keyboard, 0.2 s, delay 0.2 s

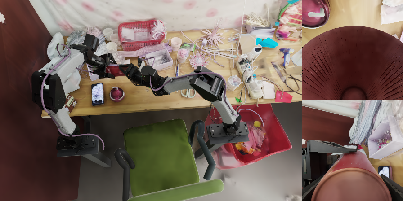R -152 857 582, -83 15 53, 25 96 12, 64. L -207 868 588, 57 82 12, 7 -20 98, 74. Camera 1040, -1 91 42, 100 1 0

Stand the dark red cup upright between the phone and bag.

R> r1 z25 L> d1 s1 x3
